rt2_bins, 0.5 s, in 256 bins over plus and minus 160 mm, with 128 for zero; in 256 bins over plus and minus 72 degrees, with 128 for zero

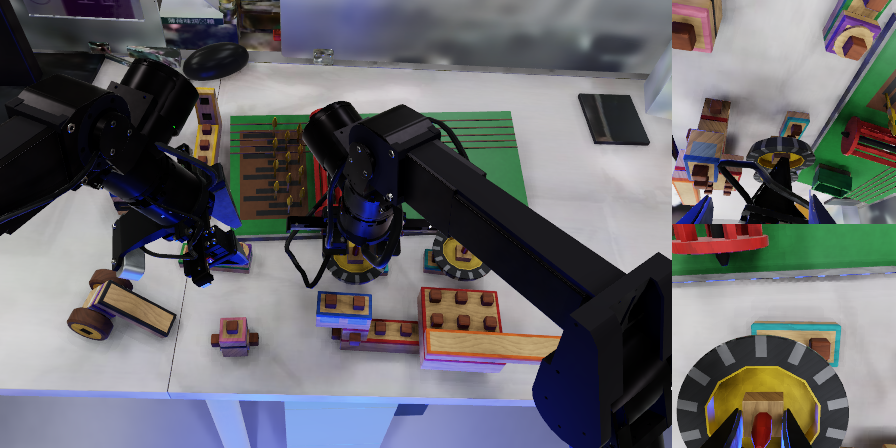R 388 -23 80, 20 3 -98, 9 -100 -1, 19. L 339 112 156, 15 -48 -87, 95 30 -1, 46. Camera -10 8 700, 57 0 -82, 7 -100 5

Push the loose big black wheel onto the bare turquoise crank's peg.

0 128 128 128 128 128 128 255 128 128 128 128 128 128 120
